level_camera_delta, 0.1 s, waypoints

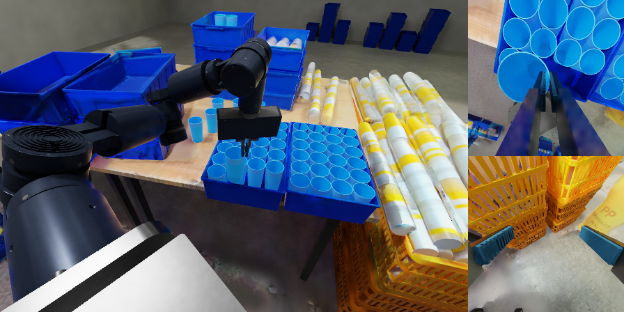R 700 700 5, 55 67 51, 67 2 -74, 92. L 34 438 518, -3 98 19, 99 1 12, 5. Base. Head 48 41. Camera 645, 0 66 75, 100 0 0

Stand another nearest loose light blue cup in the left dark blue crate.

R500500500 L500551501500499501495 B500500500 E499500
